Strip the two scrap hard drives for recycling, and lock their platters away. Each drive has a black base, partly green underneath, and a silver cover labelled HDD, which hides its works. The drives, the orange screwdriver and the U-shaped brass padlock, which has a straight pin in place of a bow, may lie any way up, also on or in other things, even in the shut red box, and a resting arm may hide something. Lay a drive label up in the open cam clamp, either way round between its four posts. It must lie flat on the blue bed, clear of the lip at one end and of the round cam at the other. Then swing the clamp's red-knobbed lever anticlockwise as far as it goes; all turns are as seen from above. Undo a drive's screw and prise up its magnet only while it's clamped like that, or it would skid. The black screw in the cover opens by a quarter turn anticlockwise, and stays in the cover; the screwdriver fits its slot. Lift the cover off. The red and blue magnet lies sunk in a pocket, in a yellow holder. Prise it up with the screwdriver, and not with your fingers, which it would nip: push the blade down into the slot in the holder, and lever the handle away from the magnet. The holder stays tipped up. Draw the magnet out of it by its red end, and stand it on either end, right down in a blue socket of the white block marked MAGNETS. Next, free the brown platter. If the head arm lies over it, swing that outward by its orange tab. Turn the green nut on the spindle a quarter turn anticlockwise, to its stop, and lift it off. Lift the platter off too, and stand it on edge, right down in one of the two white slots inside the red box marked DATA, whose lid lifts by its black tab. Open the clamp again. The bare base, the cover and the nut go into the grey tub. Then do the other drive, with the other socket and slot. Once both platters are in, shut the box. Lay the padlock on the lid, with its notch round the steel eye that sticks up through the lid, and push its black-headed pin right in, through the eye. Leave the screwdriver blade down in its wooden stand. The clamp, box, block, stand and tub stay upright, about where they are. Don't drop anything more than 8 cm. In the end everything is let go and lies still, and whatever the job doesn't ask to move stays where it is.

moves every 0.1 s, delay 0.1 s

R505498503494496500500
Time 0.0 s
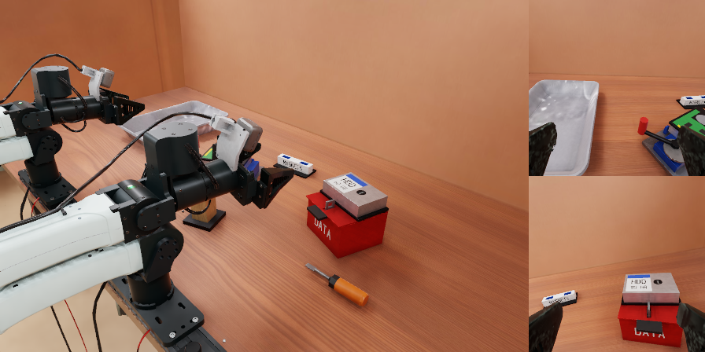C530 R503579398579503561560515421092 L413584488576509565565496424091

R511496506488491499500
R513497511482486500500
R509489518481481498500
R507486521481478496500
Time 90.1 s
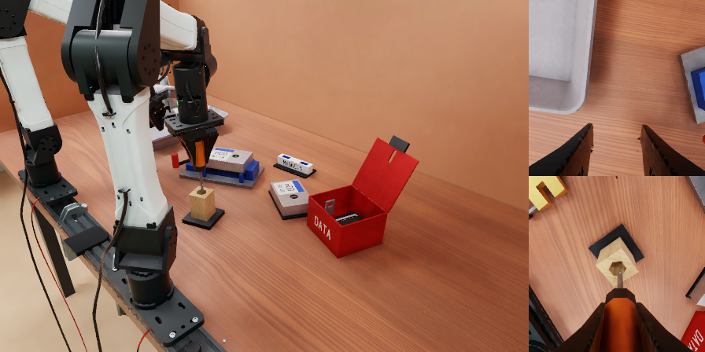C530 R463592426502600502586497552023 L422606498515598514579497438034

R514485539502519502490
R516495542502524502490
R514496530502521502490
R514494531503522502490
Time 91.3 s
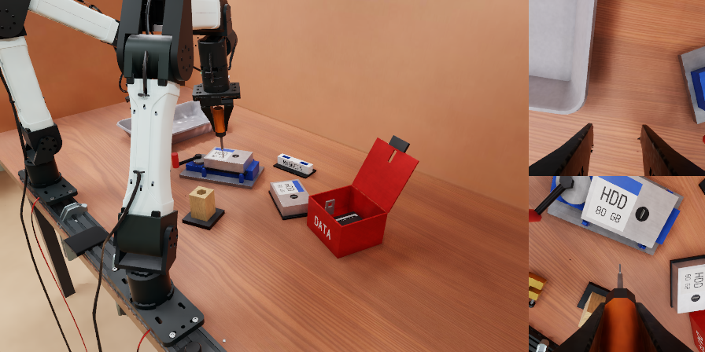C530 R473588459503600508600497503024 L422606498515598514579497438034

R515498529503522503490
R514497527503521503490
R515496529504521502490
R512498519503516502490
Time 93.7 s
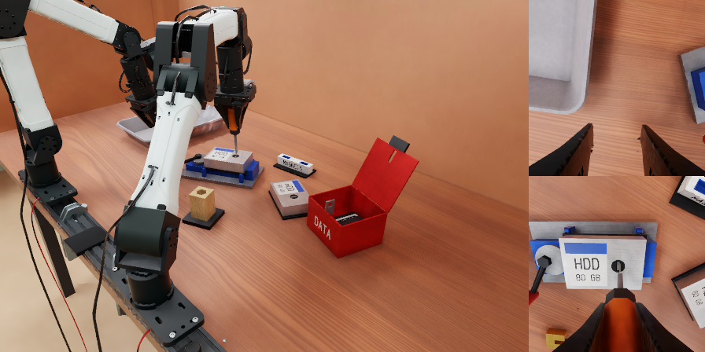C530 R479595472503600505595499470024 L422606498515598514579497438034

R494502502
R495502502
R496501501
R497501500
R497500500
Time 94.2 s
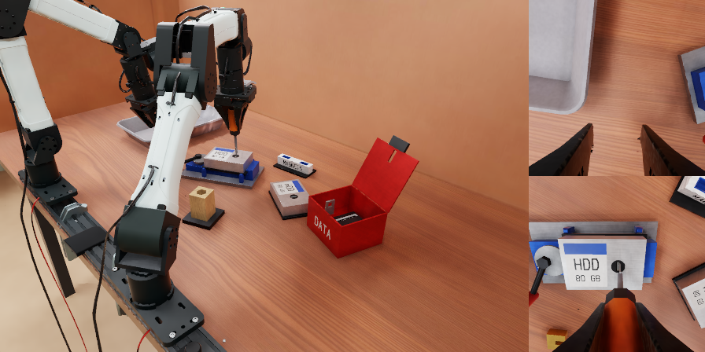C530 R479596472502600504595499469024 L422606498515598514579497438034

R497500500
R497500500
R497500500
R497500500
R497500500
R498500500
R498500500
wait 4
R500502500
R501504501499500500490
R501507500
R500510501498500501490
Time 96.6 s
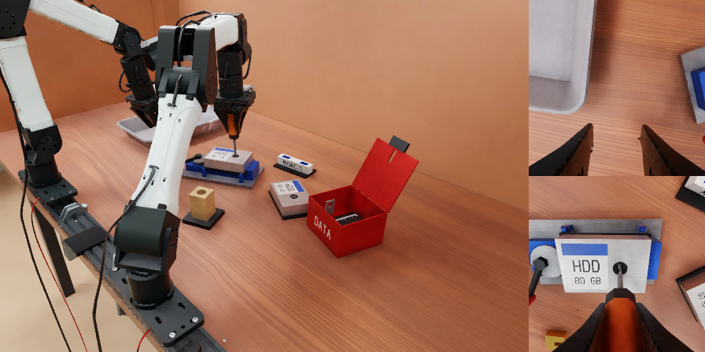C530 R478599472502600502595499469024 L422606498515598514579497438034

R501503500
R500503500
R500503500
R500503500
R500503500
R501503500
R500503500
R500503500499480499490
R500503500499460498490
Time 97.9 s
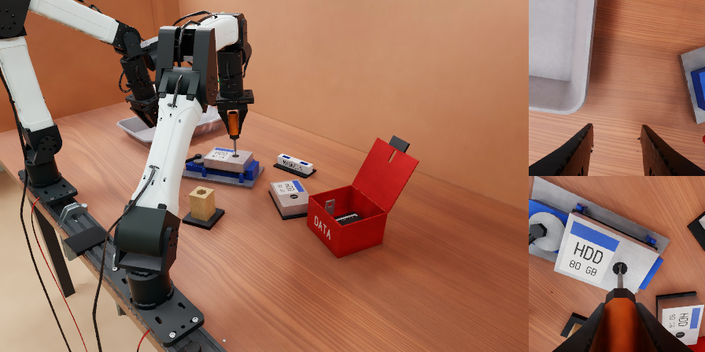C530 R478599473502600501596498527024 L422606498515598514579497438034

R500503499498427497490
R500503499498427497490
R500503499498427497490
R500503499498427497490
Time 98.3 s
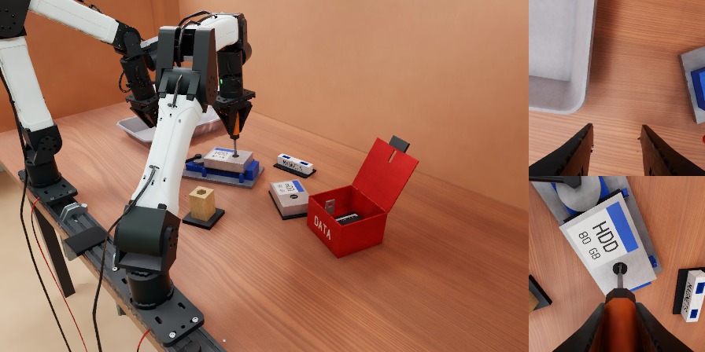C530 R478599472502600502557497582024 L422606498515598514579497438034

R500503499498446498490
R500503499499466499490
R500503499499482499490
R500503499499490500490
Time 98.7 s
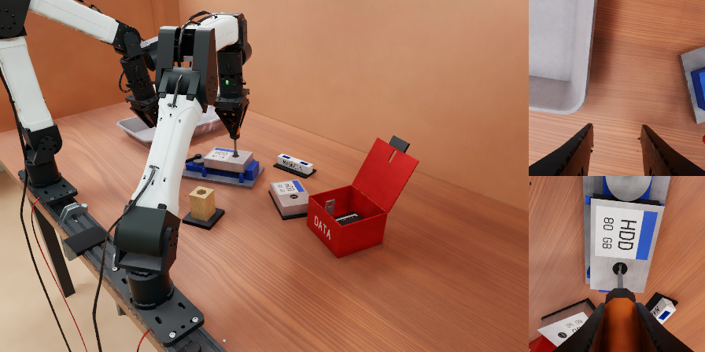C530 R478599472502600502518498598024 L422606498515598514579497438034

R500502499499499500490
R499501499499505500490
R499501499499509500490
R499500499499513501490
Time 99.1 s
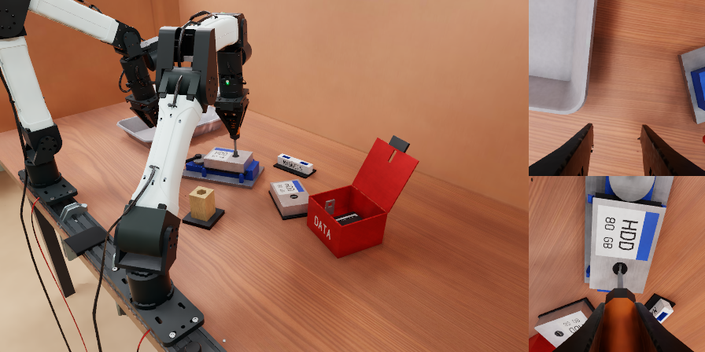C530 R478599473502600502521498598024 L422606498515598514579497438034

R499500499499510500490
R499500499500507500490
R499500499500503500490
R499501498
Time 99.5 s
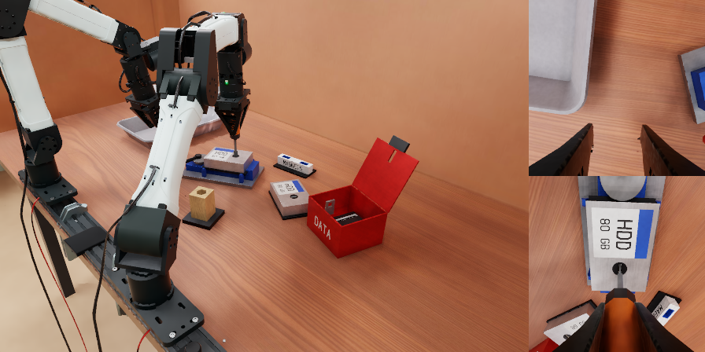C530 R478599473502600501528498596024 L422606498515598514579497438034

R499501498
R499500498
R499501498
R499501498
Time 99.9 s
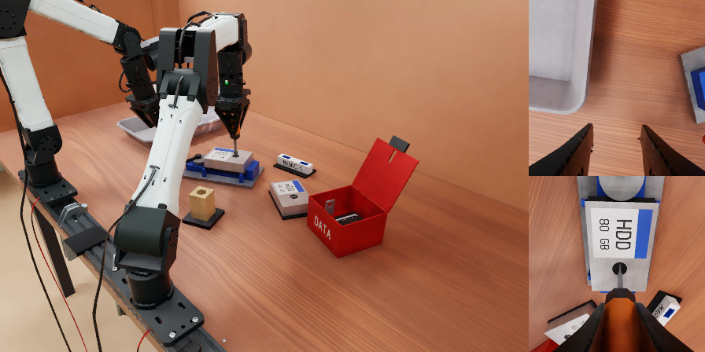C530 R478599473502600501529498596024 L422606498515598514579497438034

R499501498
R499488498502500499490
R499475498505500499490
R502466493507503499490 L514496498501507500540
R505457487509505498490 L528492495502515500540
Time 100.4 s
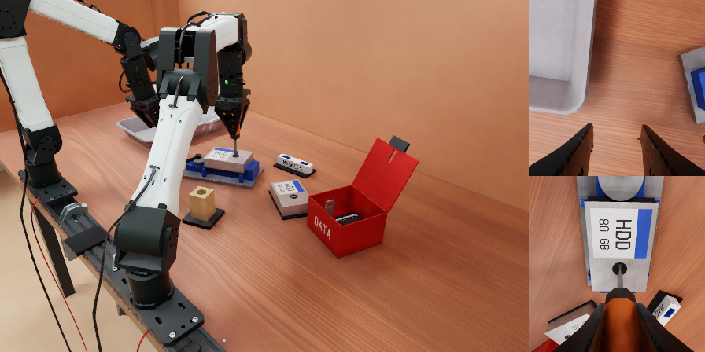C530 R478599472502600501529498596024 L422606497515598514578497438054

R505456487510506498490 L530491497503515500537
R509458477511511499490 L531494494502518501518
R513466466510516499490 L530498490501520503509
R514472468509516500490 L526500491501517503500
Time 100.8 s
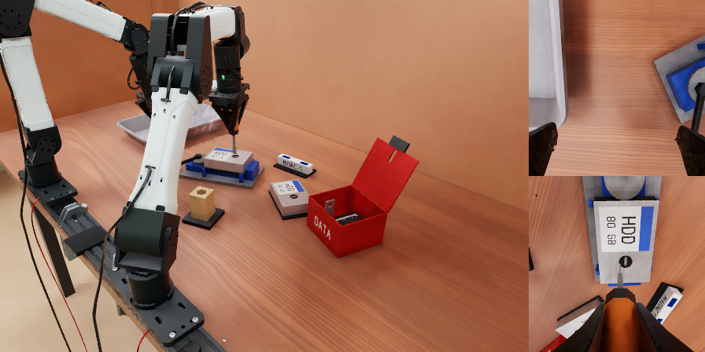C530 R478594466504600506537493593024 L432603495518597513566498425090

R515473466509518500490 L526500490501518503500
R515475464510520500490 L528499489501520504500
R512476467508517500490 L526499491501518503500
R513474467509519500490 L527500490502519503500
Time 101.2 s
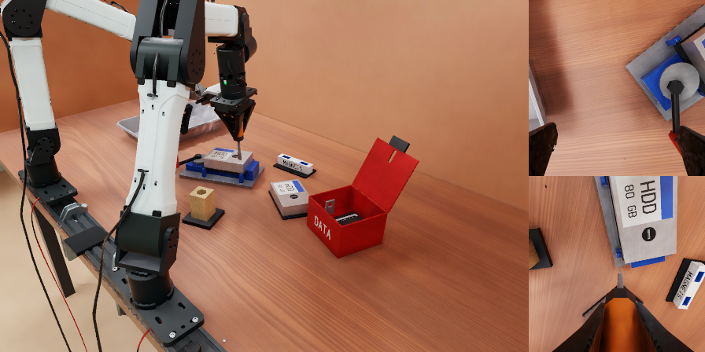C530 R482593455505600508553490584024 L440603491517598511551500414090

R514476465510520499490 L528500489501520503500
R512478469509517500490 L526500490501518503500
R514477467510518499490 L527501489501519503500
R514478466510520499490 L529501488501520503500
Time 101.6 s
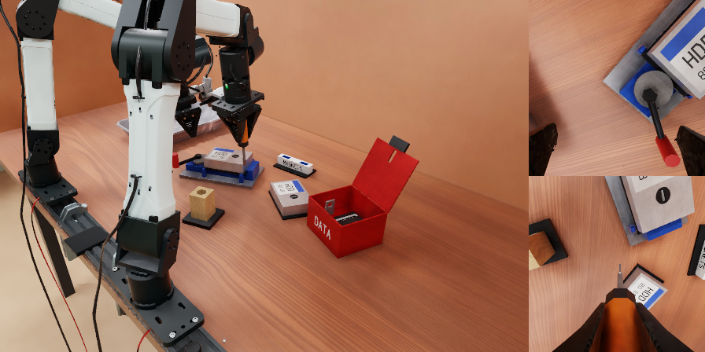C530 R486591443507599512568486572024 L449603488516598508533503406090

R512480469508517500490 L526501490501518502500
R513484469508518500490 L526501489501519503500
R514491467507519500490 L527501488501520503500
R511492469505517501490 L526502489501518502500
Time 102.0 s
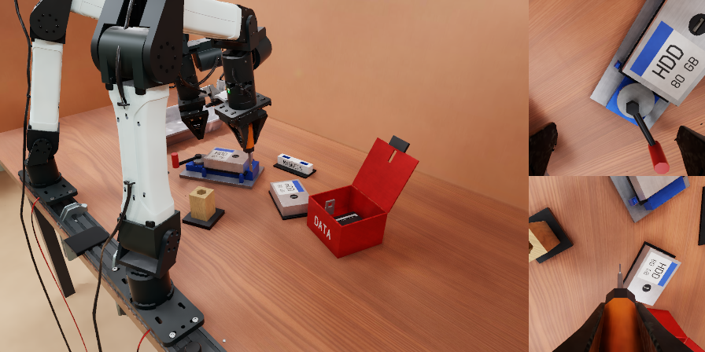C530 R490592432508599513581486557024 L457602484515599507515504401090

R507488483505511500490 L528502487501520503500
R504485495506506499490 L531502486501522504500
R502485498506503499490 L526502489501518502500
R502485499506502498490 L524503489501518502500
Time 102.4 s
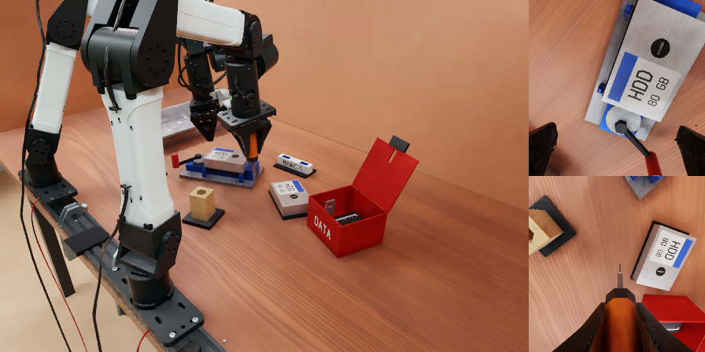C530 R490592429508599512584487552024 L465602481514599505498506400090

R503484499506502498490 L522502490501517503500
R503484499506501498490 L525503490501518502500
R502486499505501499490 L518505491501514502500
R501492500503500500490 L511509493500510503500
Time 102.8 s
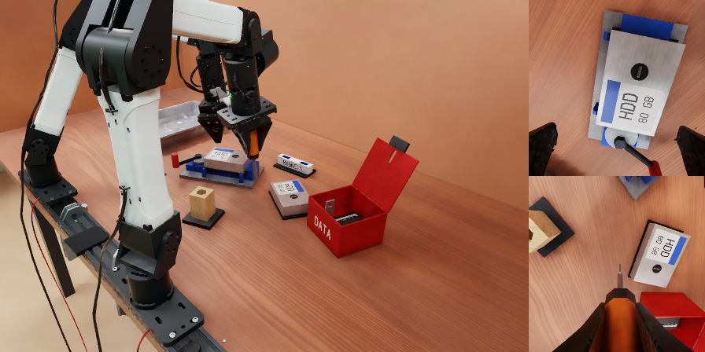C530 R491589429510598516585483550024 L471602478513599504483506402090

R500497501 L507512495500508503500
R500499501 L506514495500507503500
R500499501 L506514494500507503500
L506513495500506503500
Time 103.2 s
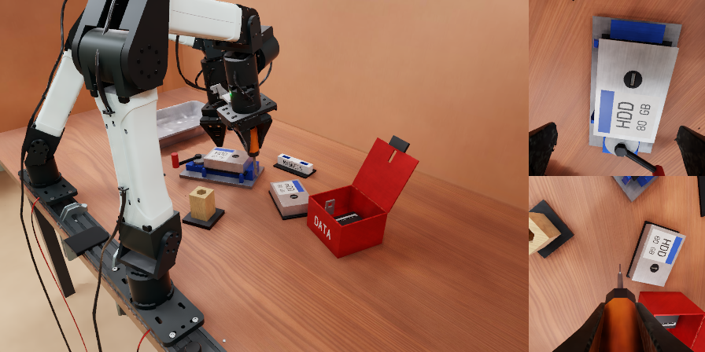C530 R491589429510598517585483550024 L472604477510599503477506403090

L507513495500506502500
L507513496500506502500
L506511496500505502500
L506508497500504501500
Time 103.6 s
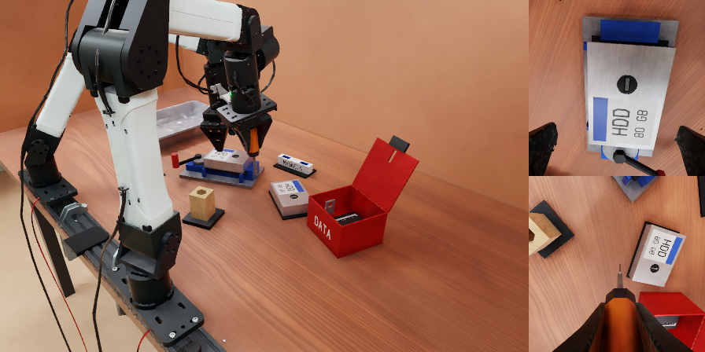C530 R491589429510598517585483550024 L472607476508600503472505404090

L506506498500503501500
L506504499
L505505498
L503505498
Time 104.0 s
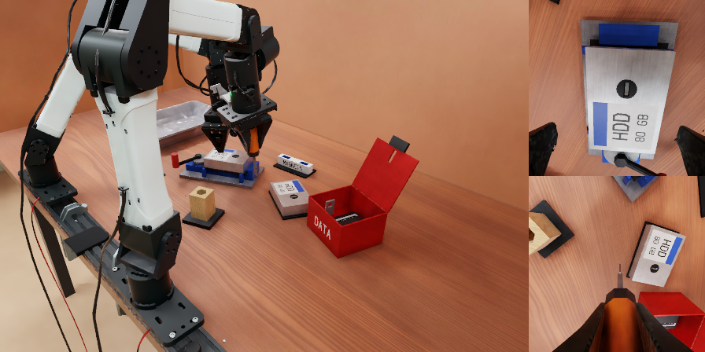C530 R491589429510598517585483550024 L474608476508600503471505404090

L502505498
L501502499
hold
hold
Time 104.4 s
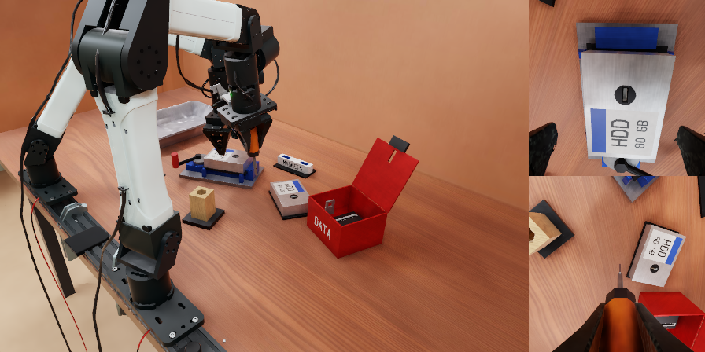C530 R491589429510598517585483550024 L474609475508600502470505405090

hold
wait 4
L499509499500500502500
L498516498499500504500
L496520498499500506500
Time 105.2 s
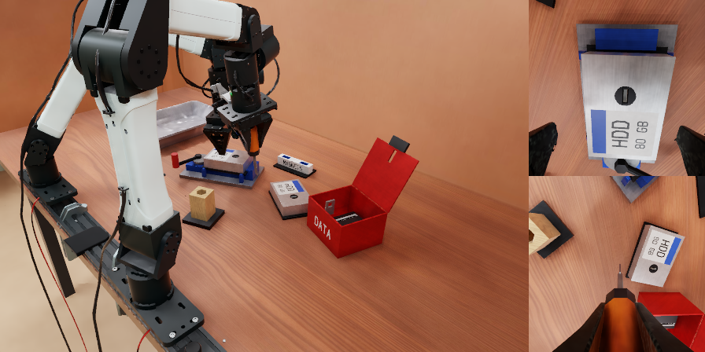C530 R491589429510598517585483550024 L474610475506600502470504405090

L496517498499500505500
L498512499
L499509500500500501500
L498510500
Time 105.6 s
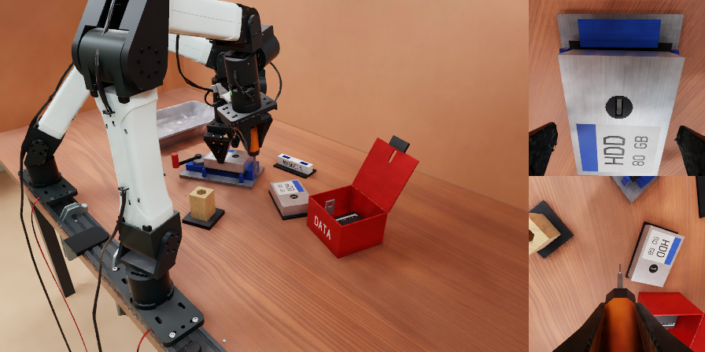C530 R491589429510598517585483550024 L473615474502600501469502405090

L497513500500500502500
L497514500
L496514500500500503500
L495513499500500503500
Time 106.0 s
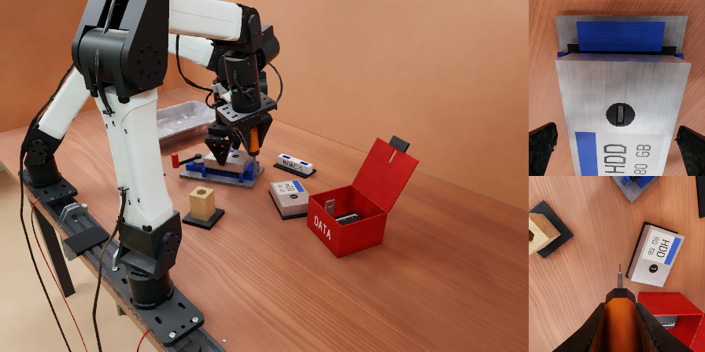C530 R491589429510598517585483550024 L474617474502600501469501405090

L495511499
L495507499
L495506500
L495506500
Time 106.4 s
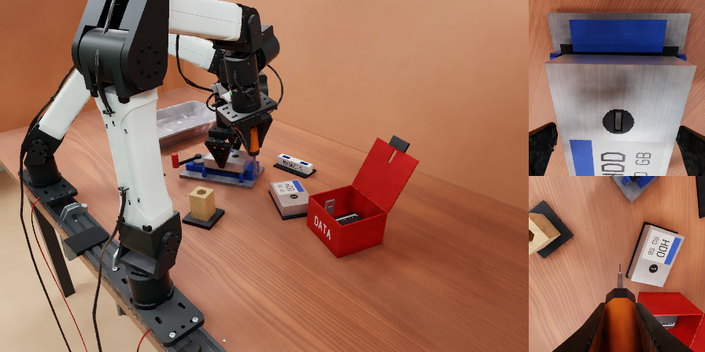C530 R491589429510598517585483550024 L474618474501600501469501405090

L495505500
L496503500
L498501500
hold
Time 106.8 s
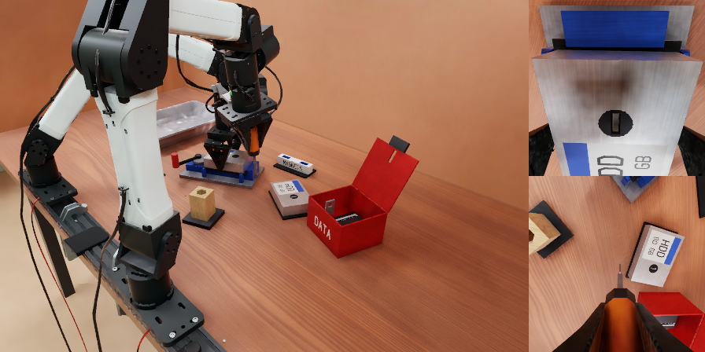C530 R491589429510598517585483550024 L473619474500600501469500405090

hold
L500499500500500500460
L500499500500500500460
L500499500499500500460
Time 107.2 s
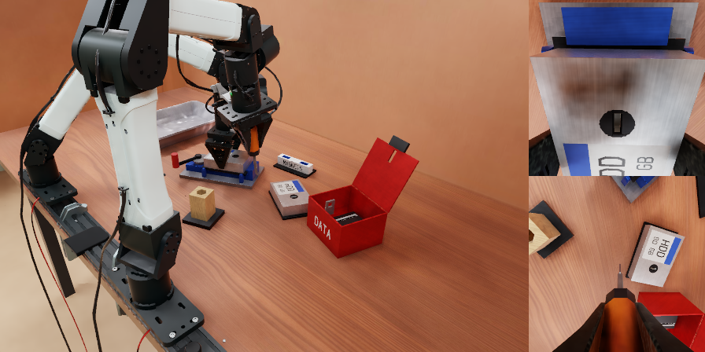C530 R491589429510598517585483550024 L473619474500600501469501405074

L500499500499500500460
L500499500499500500460
hold
hold
hold
hold
hold
hold
L502500499
L502500499
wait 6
L506485501501500496490
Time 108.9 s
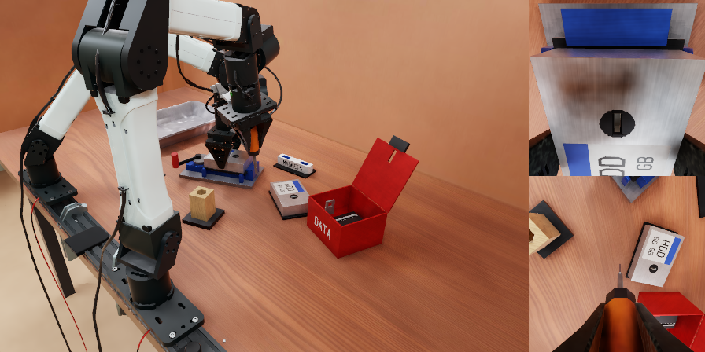C530 R491589429510598517585483550024 L473619474500600501469501405074

L510471502502500492490
L512469503502500491490
L509456503502500492490
L508442503502500492490
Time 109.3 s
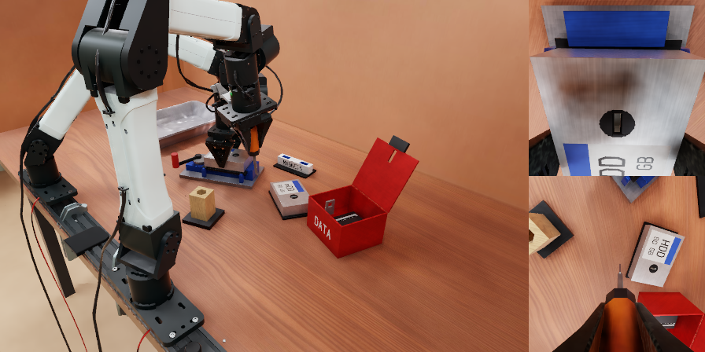C530 R491589429510598517585483550024 L473616474500600500469500405074

L508448504503499492490
R498497514500495499490 L501454516504501492490
R495494528500489498490 L492460528505502494490
R494495535500486498490 L487461536505503495490
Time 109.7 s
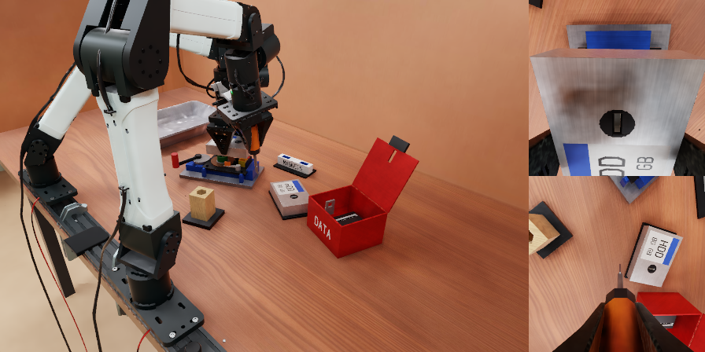C530 R492587432510598518583482552024 L474608475502600499467500406074

R490500533498483499490 L485462544506504494490
R490503530496483499490 L484464545507506494490
R489504530496483499490 L482467545508508495490
R491504522497487499490 L486471535507507496490
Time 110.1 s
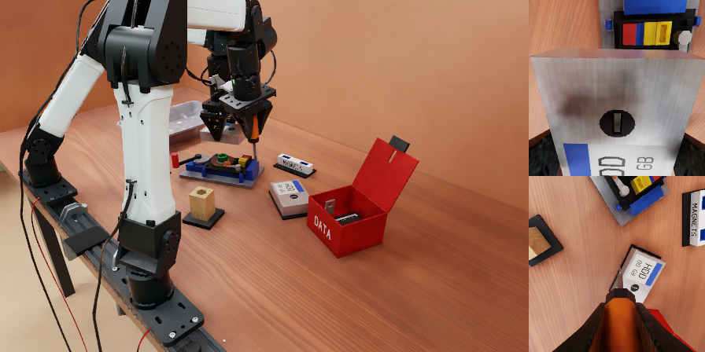C530 R490587443508598517574483565024 L469604488503600500464501407074

R491504522497487499490 L486473536508507496490
R490503524497486499490 L484474540508507496490
R489505529497484499490 L481475546509507496490
R490506521497487500490 L484475539509506496490
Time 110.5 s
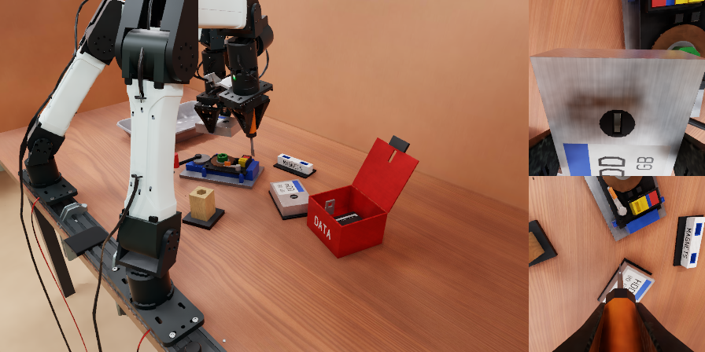C530 R489587451506599515565484574024 L464603498503600500458502409074

R491505521497487500490 L484479538508506498490
R490504523496486500490 L484484539507507498490
R488505528497484500490 L482489544507508499490
R488507523497486500490 L481494538506506501490
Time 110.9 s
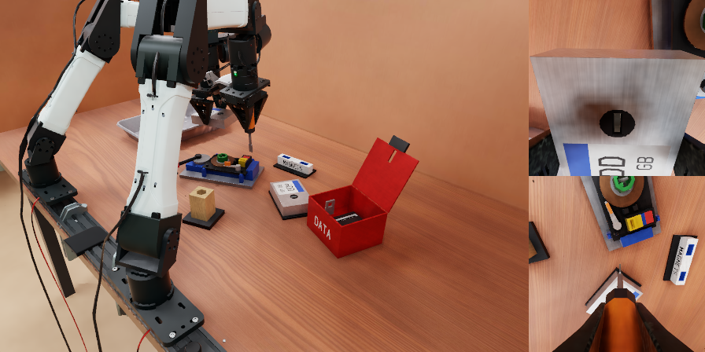C530 R488588459505599513555487583024 L459601511505600503452505412074

R488507522497486500490 L482495538506507502490
R488506525497485500490 L481497539505507502490
R487506529497483500490 L478498545506507502490
R488508522497486500490 L480497536505505502490
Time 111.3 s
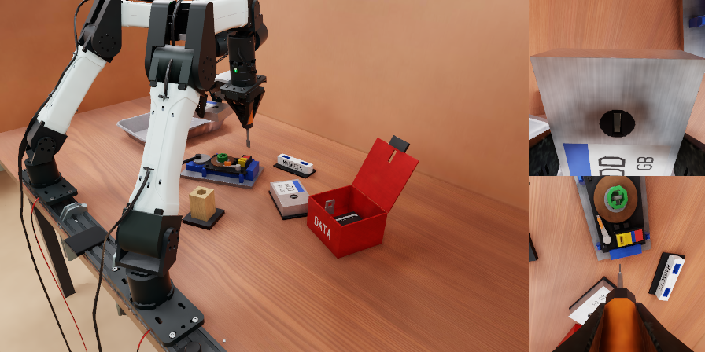C530 R486588466504599510545489589024 L455601521506600505448508415074

R489517515497489500490 L480496536505506502490
R490525509496491501490 L481496537505507502490
R489531507494492501490 L478497543505508502490
R490528506495493501490 L480498535504506502490
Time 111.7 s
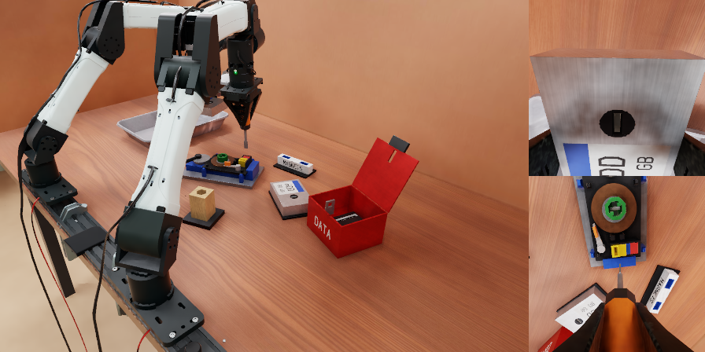C530 R485592469503600507537493592024 L450601532507600507443510419074

R491520504497495501490 L480502534504506502490
R492511502498496500490 L482504535505507502490
R492509499498497500490 L479506540505507502490
R492509498497498501490 L480505532504505502490
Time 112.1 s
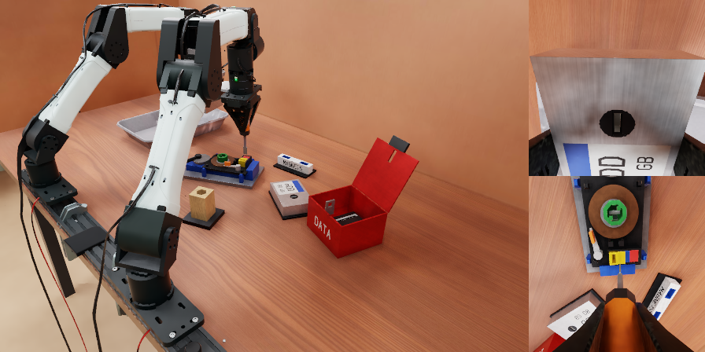C530 R485595470502600507535493593024 L445604544508599509437512423074

R492509498497498501490 L480509531503505502490
R492509498497498501490 L482513531503506502490
R493509498497498501490 L482518535504506502490
R495507498 L483515527503504502490
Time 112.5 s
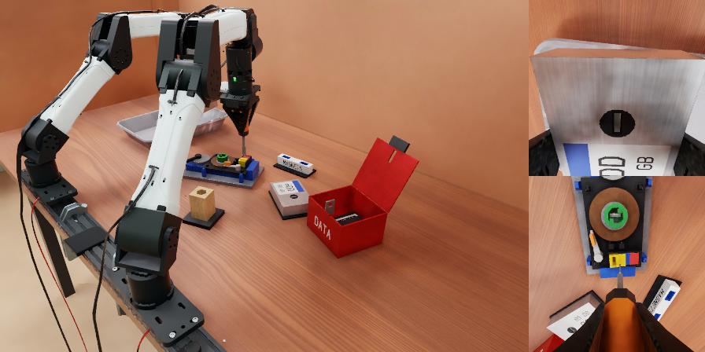C530 R483596470502600506534494594024 L441608552507599509433512426074

R498505498 L485517526503504502490
R499504499 L488517526503504501490
R500503499 L489519526503504501490
L488516520502503501490
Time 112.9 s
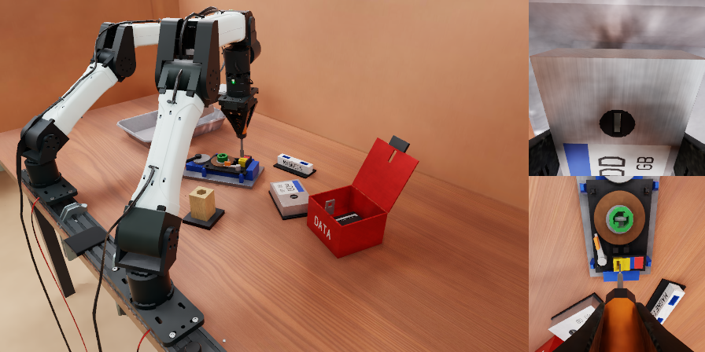C530 R483597470502600504533495594024 L437616559507599509430511429074

L490514512501501502490
L494509508
L496509506501500501490
L494511502
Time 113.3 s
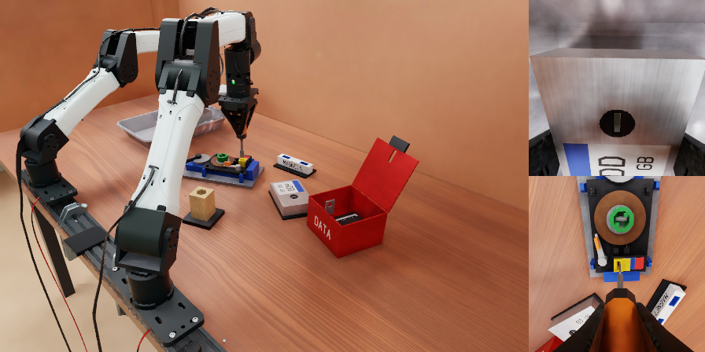C530 R483597470502600504533496594024 L436620561507599510429512431074

L492513500498499503490
L492514499498499503490
L492513499498499503490
L491511500498498503490
